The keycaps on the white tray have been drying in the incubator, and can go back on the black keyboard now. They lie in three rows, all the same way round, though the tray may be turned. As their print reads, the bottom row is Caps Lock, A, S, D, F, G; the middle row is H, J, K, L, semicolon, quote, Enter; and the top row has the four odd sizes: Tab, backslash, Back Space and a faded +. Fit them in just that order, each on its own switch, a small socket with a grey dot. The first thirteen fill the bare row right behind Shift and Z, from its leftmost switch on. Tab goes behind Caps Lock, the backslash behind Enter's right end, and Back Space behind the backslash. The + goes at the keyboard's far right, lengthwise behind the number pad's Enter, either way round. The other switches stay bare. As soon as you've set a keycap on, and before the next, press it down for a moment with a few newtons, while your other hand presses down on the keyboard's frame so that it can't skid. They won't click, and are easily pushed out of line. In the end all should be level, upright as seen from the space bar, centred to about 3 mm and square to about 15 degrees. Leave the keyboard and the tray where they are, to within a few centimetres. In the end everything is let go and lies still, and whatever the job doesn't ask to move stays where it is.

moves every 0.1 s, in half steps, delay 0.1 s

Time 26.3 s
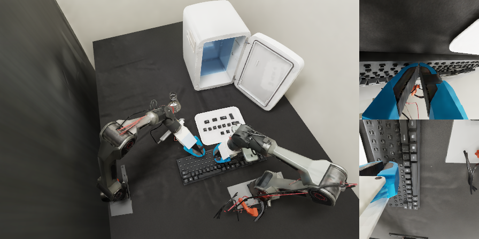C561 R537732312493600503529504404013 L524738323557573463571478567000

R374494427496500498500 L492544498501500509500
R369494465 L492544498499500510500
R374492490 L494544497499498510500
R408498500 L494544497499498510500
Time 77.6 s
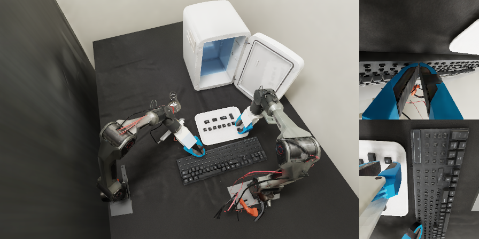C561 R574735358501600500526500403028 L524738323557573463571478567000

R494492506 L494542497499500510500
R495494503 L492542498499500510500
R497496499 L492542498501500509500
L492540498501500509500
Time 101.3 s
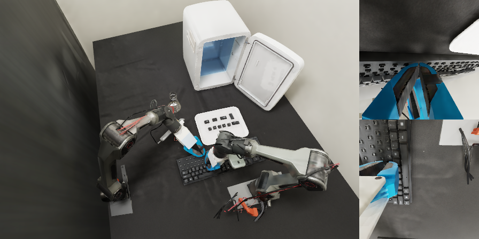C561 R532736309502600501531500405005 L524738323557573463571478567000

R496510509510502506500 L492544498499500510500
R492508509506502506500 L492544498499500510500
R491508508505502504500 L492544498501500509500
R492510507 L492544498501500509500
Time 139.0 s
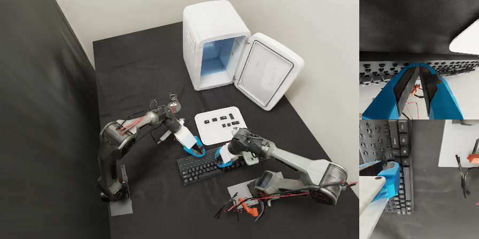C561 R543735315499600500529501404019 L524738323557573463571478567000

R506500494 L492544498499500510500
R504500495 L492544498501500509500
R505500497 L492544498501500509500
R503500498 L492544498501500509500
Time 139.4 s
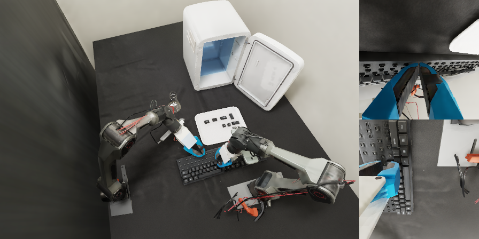C561 R543735314499600500529500404019 L524738323557573463571478567000

L492544498499500510500
L492544498499500510500
L492544498501500509500
R505502504507498500487 L492544498501500509500
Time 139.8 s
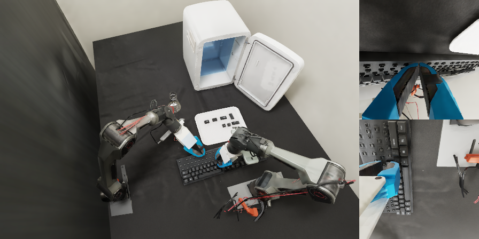C561 R544735314500600500529500404019 L524738323557573463571478567000

R507502508514500504487 L492544498501500509500
R507508508511500503500 L492544498499500510500
R503516505506500503500 L492546498499500510500
R499516503 L492544498501500509500
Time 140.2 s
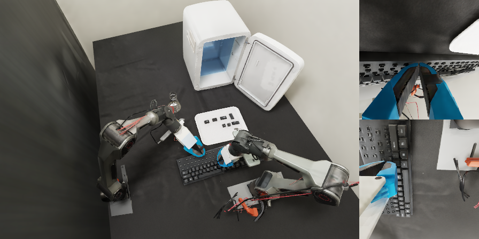C561 R545736314500600504529504404003 L524738323557573463571478567000

R497516502 L492544498501500509500
R498516501 L492546498501500509500
R498512501 L492544498499500510500
R498508501 L492544498499500510500
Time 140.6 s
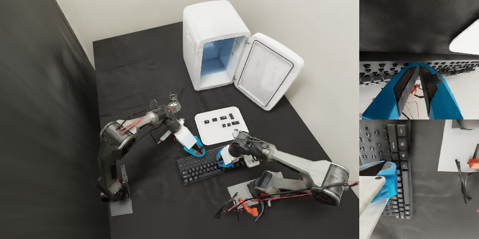C561 R545737315499600505530505405003 L524738323557573463571478567000

R498508501 L492544498501500509500
R500508500 L492544498501500509500
R500508500 L492546498501500509500
R498508501 L492546498499500510500
R498508501 L492546498499500510500
R500506500 L492546498501500509500
R500506500 L492546498501500509500
R498490501498500504526 L492546498499500510500
R498474501494500506526 L492546498499500510500
R507466517496500505514 L492546498501500509500
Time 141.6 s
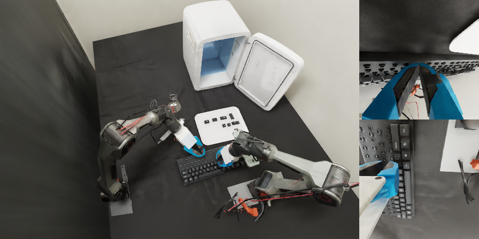C561 R544736317497600507530507405026 L524738323557573463571478567000

R510458533500500507500 L492546498501500509500
R512464576500502504500 L492546498499500510500
R515476609497504499500 L492544498501500509500
R516488627495504496500 L492544498499500510500
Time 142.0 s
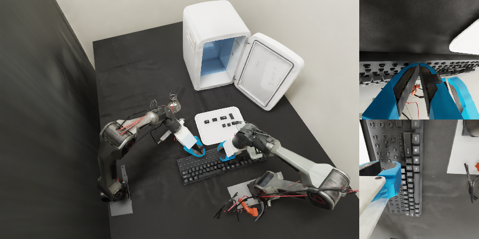C561 R548732327497600505527506404028 L524738323557573463571478567000

R518494631495504496500 L492546498499500510500
R518494631 L492544498501500509500
R519494632499504503500 L492544498501500509500
R518498619 L492544498501500509500
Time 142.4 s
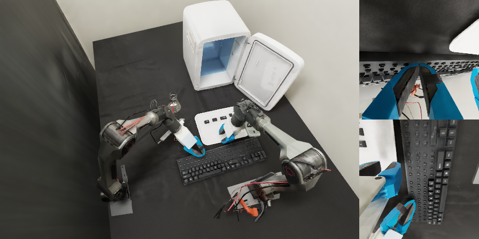C561 R551732350500600504525504403028 L524738323557573463571478567000

R515502605501504502500 L492544498499500510500
R507508572 L492544498499500510500
R503514549497502502500 L492544498501500509500
R502508524 L492544498501500509500
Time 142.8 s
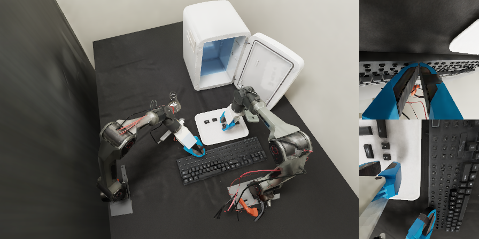C561 R553734363500600503523503403028 L524738323557573463571478567000

R501500513 L492544498501500509500
R497494506 L492544498499500510500
R496492505 L492544498499500510500
R495494503 L492542498501500509500
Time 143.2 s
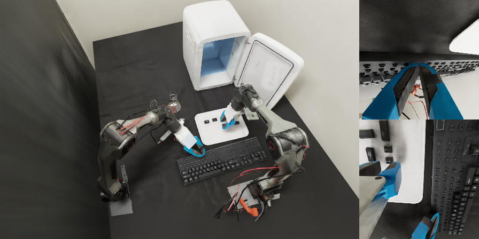C561 R554735365500600503523503403028 L524738323557573463571478567000

R497494502 L492544498501500509500
R497494502 L492544498501500509500
R498496501 L492544498499500510500
L492542498499500510500
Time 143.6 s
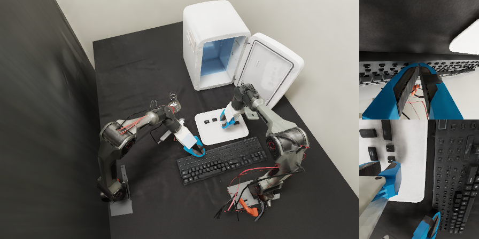C561 R553734366499600504523504403028 L524738323557573463571478567000

L492542498501500509500
L492542498501500509500
L492544498501500509500
L492544498499500510500
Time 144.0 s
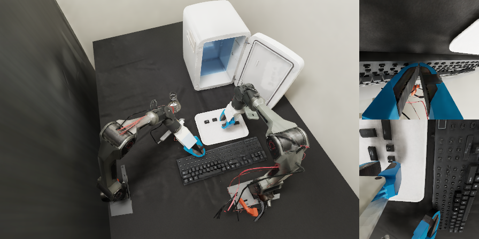C561 R553735365499600503523503403028 L524738323557573463571478567000

L492542498501500509500
R505508501 L492542498501500509500
R510516501497500499500 L492544498501500509500
R513520502 L492544498499500510500
R511522498 L492544498499500510500
R507516500 L492542498501500509500
R506518499497500499500 L492542498501500509500
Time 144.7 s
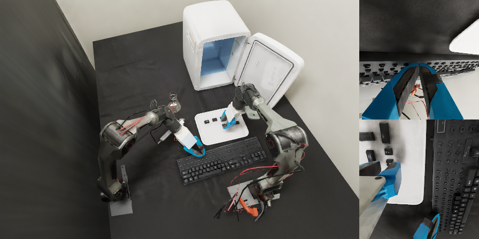C561 R555737366499600501523501403028 L524738323557573463571478567000

R506520499 L492544498501500509500
R506522499496500498500 L492544498499500510500
R504516500 L492544498499500510500
R503512501 L492544498501500509500
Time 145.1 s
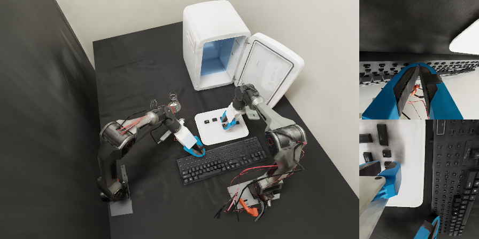C561 R556739365500600499523499403028 L524738323557573463571478567000

R503508501 L492544498501500509500
R501504502 L492544498501500509500
R501504502 L492544498499500510500
R503504501 L492544498499500510500
R503504501 L492544498501500509500
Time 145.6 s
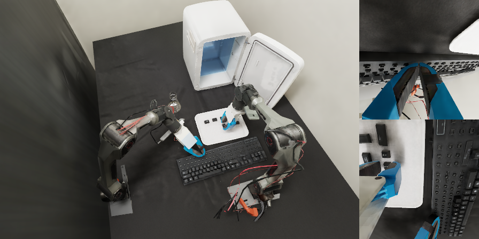C561 R556739366500600499523499403028 L524738323557573463571478567000

R502504499 L492544498501500509500
L492544498501500509500
L492544498499500510500
L492544498499500510500
